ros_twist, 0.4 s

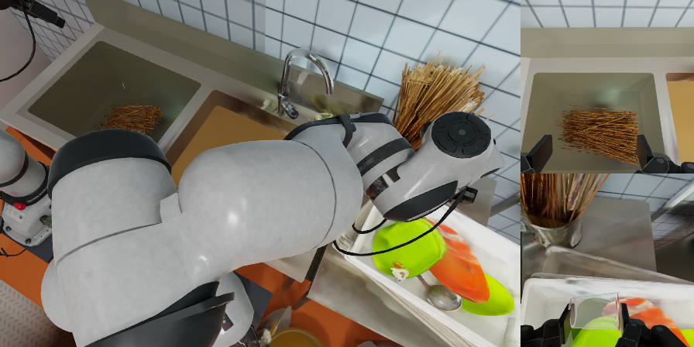R 404 -655 539, 31 -26 -92, -6 -97 25, 53. L 348 360 651, 48 -2 -88, -1 -100 2, 90. Camera -29 -447 1208, 39 21 -90, 47 -88 0

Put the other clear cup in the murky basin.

right_twist: {linear: {x: -0.001, y: 0.000, z: -0.002}, angular: {x: 0.00, y: 0.02, z: 0.00}}
right_gripper: {position: 0.013}
left_twist: {linear: {x: 0.000, y: 0.000, z: 0.000}, angular: {x: 0.00, y: 0.00, z: 0.00}}
left_gripper: {position: 0.090}
